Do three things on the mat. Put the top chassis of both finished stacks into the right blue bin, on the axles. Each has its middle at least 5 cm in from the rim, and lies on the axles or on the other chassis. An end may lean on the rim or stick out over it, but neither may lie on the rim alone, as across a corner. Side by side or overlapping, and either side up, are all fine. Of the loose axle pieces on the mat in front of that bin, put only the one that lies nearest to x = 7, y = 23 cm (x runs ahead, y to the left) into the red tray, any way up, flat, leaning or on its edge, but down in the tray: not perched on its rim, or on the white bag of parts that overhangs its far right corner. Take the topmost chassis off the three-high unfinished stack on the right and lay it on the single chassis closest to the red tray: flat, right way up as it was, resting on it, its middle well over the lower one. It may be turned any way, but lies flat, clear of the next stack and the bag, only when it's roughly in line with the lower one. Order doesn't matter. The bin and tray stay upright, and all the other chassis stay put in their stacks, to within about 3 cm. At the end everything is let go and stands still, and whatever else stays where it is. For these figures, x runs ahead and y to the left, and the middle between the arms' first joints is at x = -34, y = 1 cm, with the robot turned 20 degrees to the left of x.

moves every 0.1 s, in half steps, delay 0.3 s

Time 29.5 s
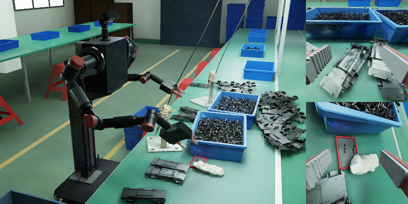C520 R550695616567570526572449453069e433661609 L558691802577547457452499412071e443663871

L514548547516538532500e673304621
L511550545517536530500
L506548531513530526500
L501546514510524522500
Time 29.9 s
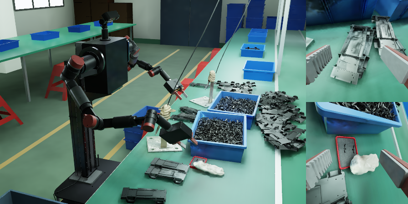C520 R550695616567570526572449453069e433661609 L561701811553566447433494426071e470639896

L499538506506514517500
L497526501503508511500
L500510500501504505500
hold
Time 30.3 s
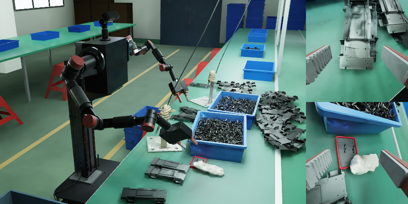C520 R550695616567570526572449453069e433661609 L562710816531577445421488439071e496611899

hold
hold
hold
L507516488
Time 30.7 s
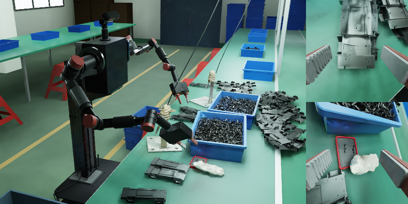C520 R550695616567570526572449453069e433661609 L562711816529578445421487440071e504607895

L513530477
L510530478
L506528481
L502520488
L502512492
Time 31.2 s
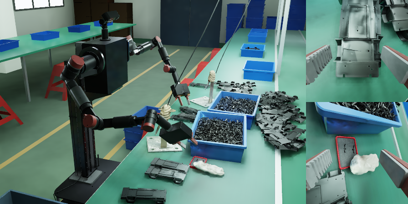C520 R550695616567570526572449453069e433661609 L564715813530578445421487440071e511604890

L502506497502500501471
L500502500500500500471
L500498500500500500479
L500500500500500500479e510488490
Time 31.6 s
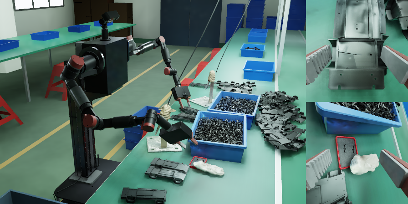C520 R550695616567570526572449453069e433661609 L565718810529578445421487440064e517602885

L500500500500500500479e510490490
hold
hold
hold
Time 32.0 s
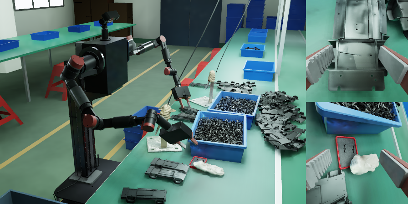C520 R550695616567570526572449453069e433661609 L565718811530578445422487439064e518601884

hold
hold
hold
hold
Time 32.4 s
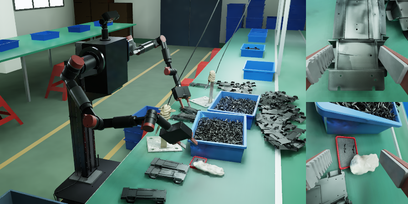C520 R550695616567570526572449453069e433661609 L565718811529578445421487440064e518601884

L500486500
L500474500
L503482499e506478494
L503494499e511484488
hold
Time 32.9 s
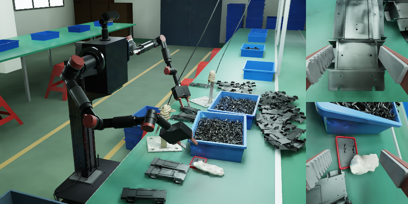C520 R550695616567570526572449453069e433661609 L565715811529578445421487440064e518600884

hold
hold
hold
L500480496e511472485
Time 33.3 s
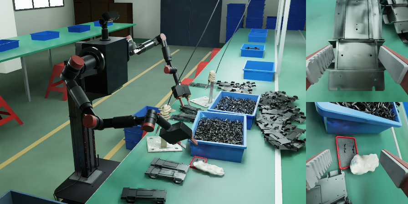C520 R550695616567570526572449453069e433661609 L565715811529579445421487440064e519596883

L500460491e513452482
L513440457499496497490
L517432427501494498490
L517426413503494499490
L517424406500494500490e523414382
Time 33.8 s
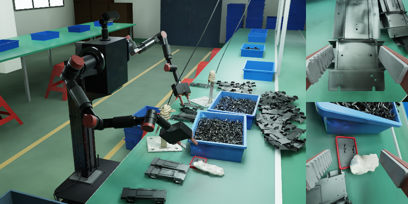C520 R550695616567570526572449453069e433661609 L565708807530578445422487439064e522587875

L519432398500494500490e512426378
L517440393500494500490
L517460385501492498490
L519476382501490498490
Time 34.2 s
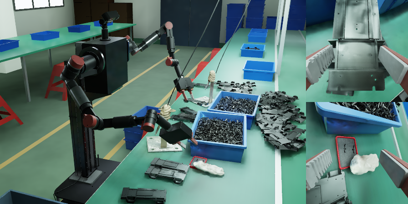C520 R550695616567570526572449453069e433661609 L570690783533578447426487434064e530567844

L516494378502490501490
L516504378502490501490
L515508377500490500490
L516508375500490500490e452522358
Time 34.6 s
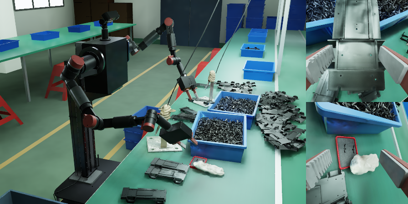C520 R550695616567570526572449453069e433661609 L575685757538578450432487428064e527562813

L515508377503490499490e443528366
L516506375504492498490
L515508377500488500490
L516508378500488500490
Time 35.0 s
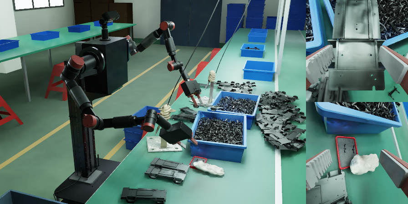C520 R550695616567570526572449453069e433661609 L579685733542578453438488423064e520566788

L513514381502490501490
L512518385502492501490
L509534408
L504548433500498500490e514592492
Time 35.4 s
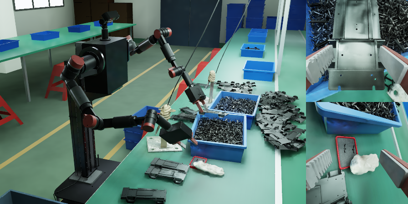C520 R550695616567570526572449453069e433661609 L584687703547578458446487417064e512581770

L500544459e519574504
L502534476
L502520485
L499516493
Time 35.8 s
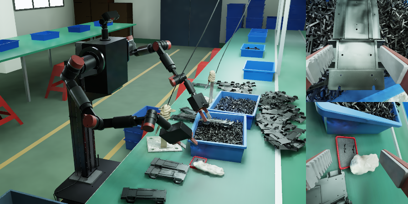C520 R550695616567570526572449453069e433661609 L585694690547578458447487416064e511595765

L499506497500500500514
L498502499499500502507
hold
hold
